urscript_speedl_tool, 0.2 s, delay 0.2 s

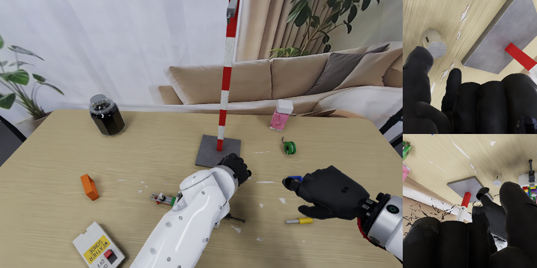R 226 425 184, -41 91 8, 24 19 -95, 33, tips 7 -126 205, 17 -162 196, -4 -128 129, 4 -129 100, 23 -132 101. L 92 553 293, 0 100 0, 50 0 87, 33, tips -19 138 196, -6 175 189, -21 139 96, -6 135 87, 10 128 81. Camera 621, -1 74 68, 100 1 0

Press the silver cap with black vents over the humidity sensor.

speedl(in_tool([-0.001, 0.002, 0.001, 0.00, 0.00, 0.00]), a=5) # right
rq_move(158) # right
set_thumb([0.000, 0.000, 0.000]) # right
set_index([0.000, 0.000, 0.000]) # right
set_middle([0.000, 0.000, 0.000]) # right
set_ring([0.000, 0.000, 0.000]) # right
set_little([0.000, 0.000, 0.000]) # right
speedl(in_tool([0.015, -0.010, 0.079, 0.00, 0.00, 0.00]), a=5) # left
rq_move(154) # left
set_thumb([0.000, 0.000, 0.000]) # left
set_index([0.000, 0.000, 0.000]) # left
set_middle([0.000, 0.000, 0.000]) # left
set_ring([0.000, 0.000, 0.000]) # left
set_little([0.000, 0.000, 0.000]) # left
